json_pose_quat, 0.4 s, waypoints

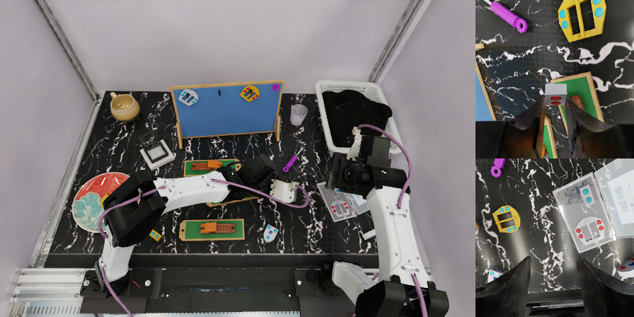R 247 -332 169, 55 1 -83, -15 -98 -10, 49. L 296 -123 76, 38 -56 -74, -84 13 -52, 20. Camera -124 -21 889, 54 -2 -84, 0 -100 2
{"right": {"position": [0.247, -0.332, 0.169], "rotation": [0.029, -0.954, 0.087, -0.287], "gripper": 0.049}, "left": {"position": [0.296, -0.123, 0.076], "rotation": [0.015, 0.555, -0.750, 0.359], "gripper": 0.020}}

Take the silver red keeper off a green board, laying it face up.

{"right": {"position": [0.244, -0.362, 0.169], "rotation": [-0.041, -0.936, 0.117, -0.330]}, "left": {"position": [0.261, -0.105, 0.055], "rotation": [-0.107, 0.306, -0.932, 0.162], "gripper": 0.008}}
